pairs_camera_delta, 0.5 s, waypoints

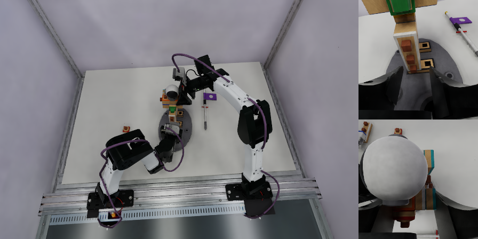R -6 -103 983, -85 25 45, 3 -84 54, 63. L -31 32 1038, 17 -83 53, 98 19 -1, 51. Camera 974, -1 -51 -86

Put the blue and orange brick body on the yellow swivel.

R: position x=-1 y=+0 z=+0 rotation rx=+0.2 ry=+0.2 rz=-0.1 grip=-41 | L: position x=-34 y=+17 z=-38 rotation rx=+0.7 ry=-2.3 rz=-0.5 grip=+1
